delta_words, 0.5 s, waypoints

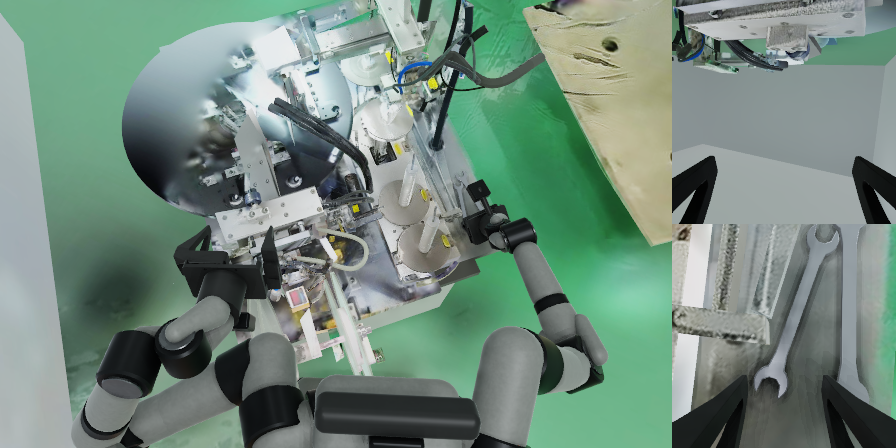R 330 1255 536, -22 86 46, 91 0 42, 49. L -148 709 285, 7 37 93, -100 7 5, 89. Camera 1284, -1 92 39, 100 1 0

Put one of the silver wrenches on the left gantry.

R left 7 down 14 near 5 tipnear 1
